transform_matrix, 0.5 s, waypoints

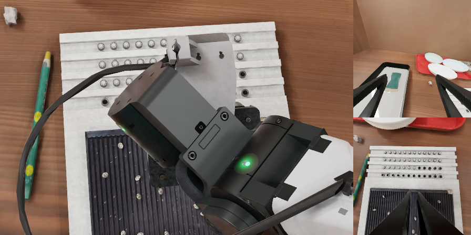R 228 -53 60, 52 8 -85, 13 -99 -1, 14. L 243 265 178, 100 5 -9, 6 -99 11, 95. Camera 4 8 730, 33 -7 -94, 1 -100 7
right matrix: 0.841 0.133 0.525 0.228 0.109 -0.991 0.076 -0.053 0.530 -0.007 -0.848 0.060; gripper: 0.014
left matrix: 0.080 0.055 0.995 0.243 0.118 -0.992 0.045 0.265 0.990 0.114 -0.086 0.178; gripper: 0.095

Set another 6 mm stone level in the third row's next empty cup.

right matrix: 0.769 0.106 0.630 0.208 0.080 -0.994 0.069 -0.065 0.634 -0.003 -0.774 0.058; gripper: 0.015
left matrix: 0.079 0.055 0.995 0.243 0.118 -0.992 0.045 0.265 0.990 0.114 -0.085 0.178
